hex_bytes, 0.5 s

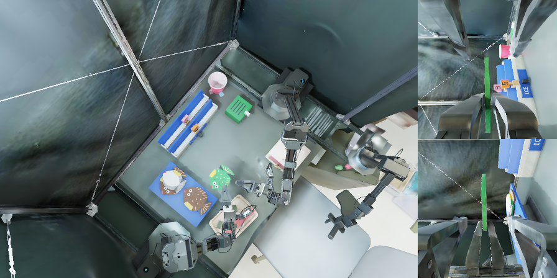R 123 1313 97, -93 1 38, 1 100 0, 53. L 60 1309 79, -4 1 100, 0 100 -1, 6. Camera 1511, -1 97 22, 100 1 0

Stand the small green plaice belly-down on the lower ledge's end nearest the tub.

7F48068007F97F380B1B27E683C7F18007E885BFF7
